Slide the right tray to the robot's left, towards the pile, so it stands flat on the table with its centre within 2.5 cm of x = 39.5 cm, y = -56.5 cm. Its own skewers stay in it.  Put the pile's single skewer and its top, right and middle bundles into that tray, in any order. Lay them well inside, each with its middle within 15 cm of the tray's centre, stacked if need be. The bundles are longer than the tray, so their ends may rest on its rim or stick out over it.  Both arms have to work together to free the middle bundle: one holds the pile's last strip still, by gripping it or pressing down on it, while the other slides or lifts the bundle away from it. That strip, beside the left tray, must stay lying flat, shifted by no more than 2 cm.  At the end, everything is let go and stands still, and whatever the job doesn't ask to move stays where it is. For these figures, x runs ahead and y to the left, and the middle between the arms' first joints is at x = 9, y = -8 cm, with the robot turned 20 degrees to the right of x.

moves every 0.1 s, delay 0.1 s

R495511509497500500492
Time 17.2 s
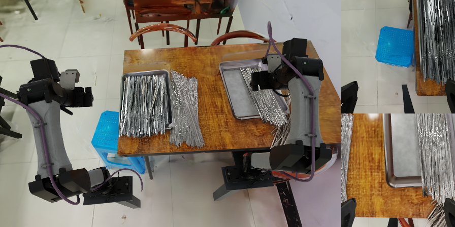C561 R586662374496589546600501506090 L410660357498588548600500505090

R491522518495499499492
R487532526492499499495
R490527521494500499500
R490525522495501499492
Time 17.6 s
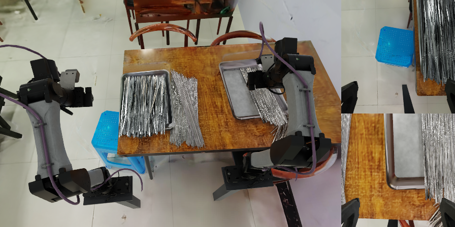C561 R583669378496592540600501508082 L410660357498588548600500505090

R489524523496501499492
R486529527494500499500
R489525521495500499500
R490525521495500499492
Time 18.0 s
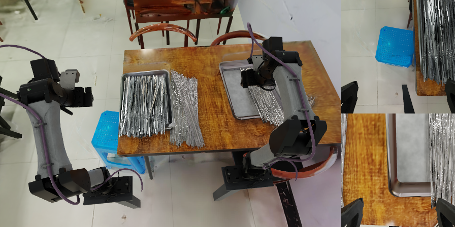C561 R580678386496594534600501509074 L410660357498588548600500505090

R489524522495500499491
R486530526493500499495
R488523522495500499500
R488519524496500499492
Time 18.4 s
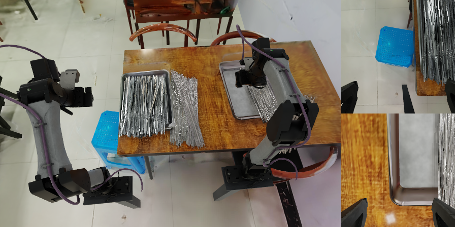C561 R577688392497597525600501510066 L410660357498588548600500505090

R487516526497500499492
R485522531496500499495
R488520522496500499500
R489523519495500499493
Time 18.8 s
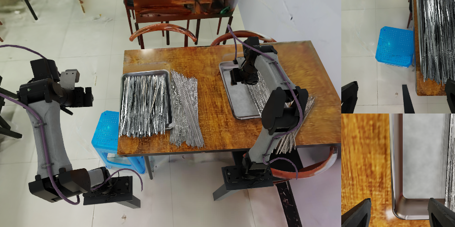C561 R574696400497598520599501510058 L410660357498588548600500505090

R489521519496500499494
R488523521496500499500
R489521516496499499500
R492519509
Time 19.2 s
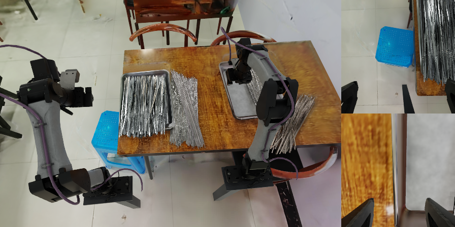C561 R572704406498599515599500511052 L410660357498588548600500505090

R494515506
R495514504
R496518501
R496519499497500499500
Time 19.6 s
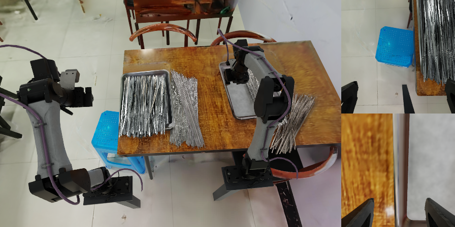C561 R571708409498599517599500511052 L410660357498588548600500505090

R496518499496500499500
R496517498496500499500
R496516497497500500500
R497515497497500500500
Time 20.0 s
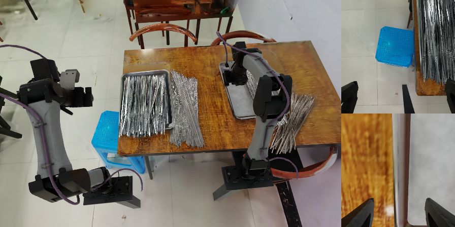C561 R571712409498599516599500511052 L410660357498588548600500505090

R497513496497500500500
R496510497497500500500
R497509496497500500500
R497508495496500500500
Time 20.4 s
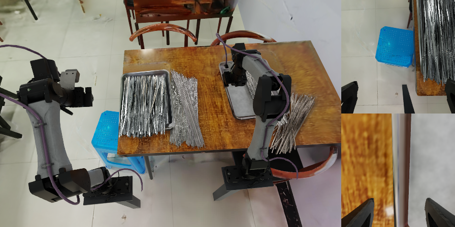C561 R571714409498599516599500511052 L410660357498588548600500505090

R497508495496500500500
R497508494496500499500
R497508495496500500500
R497507495496500500500
R497507495496500500500
R497507495497500500500
R497506496497500500500
R497506495497500500500
R497506495497500500500
R497506495497500500500
R497506495496500500500
R497506494496500500500
R497506495496500500500
R497506496497500500500
R497506496497500500500
R497506496497500500500
R496520496497500500500
R496534497497500500500
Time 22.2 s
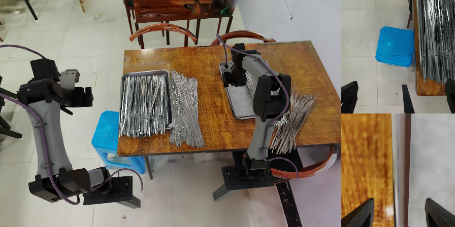C561 R571714410498599516599500511052 L410660357498588548600500505090

R496546497496500499500
R496549499
R496533502500500500495
R497516503501500500495
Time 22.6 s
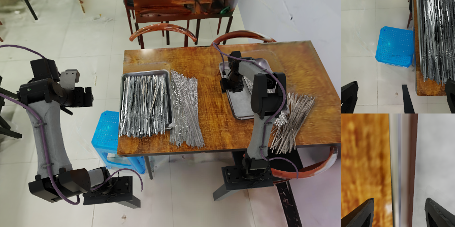C561 R570727408498599512599500511051 L410660357498588548600500505090

R497503504502500500492
R498500503501500500492
R498500500500500500492
R498501499499500500492
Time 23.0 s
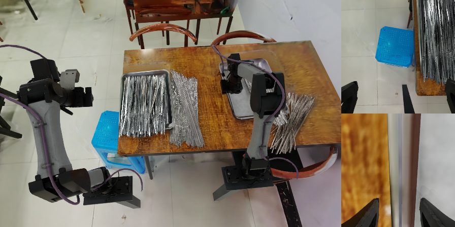C561 R570730409498599514599500510040 L410660357498588548600500505090

R498501498499500500492
R498501498499500500492
R498501498499500500492
R498501498499500500492
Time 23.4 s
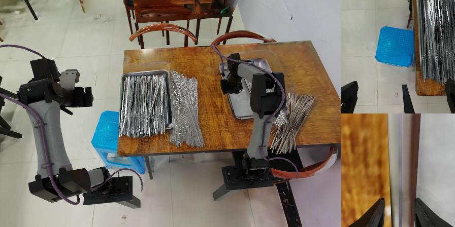C561 R570730410498599514599500510028 L410660357498588548600500505090

R498501497499500500492
R498501497499500500492
R499501498499500500492
R499501498499500500492
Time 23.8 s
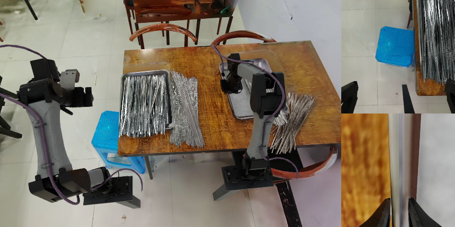C561 R570730410498599514599500510016 L410660357498588548600500505090

R499501498499499500494
R499501498499500500495
R499501498499500500495
R499501498499500501495
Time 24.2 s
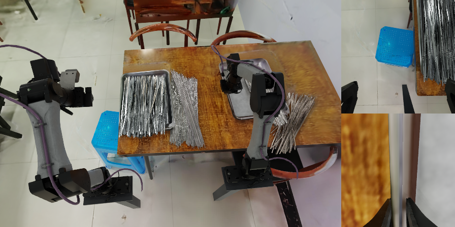C561 R570730410500599514599499511013 L410660357498588548600500505090

R484501496499500501506
R469501494
R468501494
R454501493498501505500
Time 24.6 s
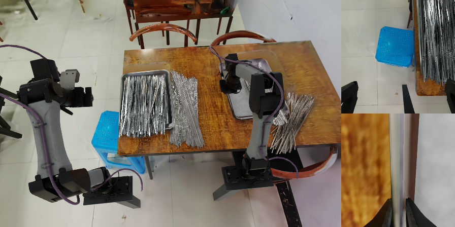C561 R570730410505599515599494511012 L410660357498588548600500505090

R443501491498500507500
R447501492497500508500
R441501492497500509500
R440501492497500510506
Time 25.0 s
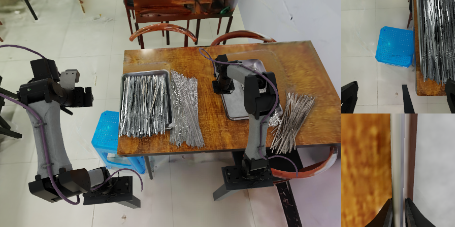C561 R561729409508598516599490510011 L410660357498588548600500505090

R447501493497500510500
R450502492497499511500
R452502493496499511500
R453502493496499511500
